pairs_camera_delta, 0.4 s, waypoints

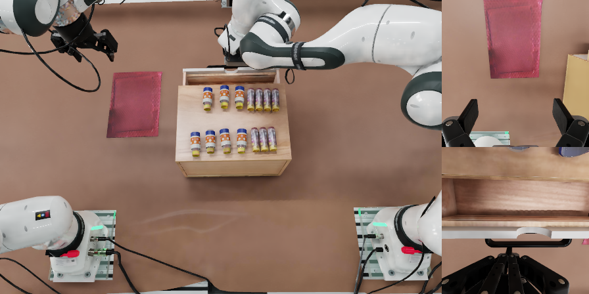R 69 -300 1034, -1 24 97, -100 1 -2, 0. L -345 -244 815, 2 32 95, 100 0 -2, 88. Camera 1046, -3 -32 -95

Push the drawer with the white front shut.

R: position x=+0 y=+60 z=-19 rotation rx=-4.7 ry=+2.5 rz=-0.4 grip=+1 | L: position x=+0 y=+0 z=+0 rotation rx=+0.0 ry=-0.1 rz=+0.0 grip=+1
